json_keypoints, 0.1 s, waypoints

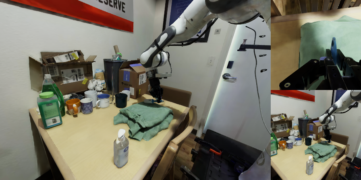R 489 -217 121, -46 9 -88, 12 99 4, 11. Camera 189 407 424, 61 -72 -33, -75 -66 5
{"arm": {"points": [545.1, -228.0, 226.9, 487.6, -232.6, 120.5, 491.3, -201.7, 121.7]}}

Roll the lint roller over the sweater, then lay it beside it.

{"arm": {"points": [548.3, -163.2, 230.9, 490.4, -166.2, 125.3, 492.7, -146.2, 125.4]}}
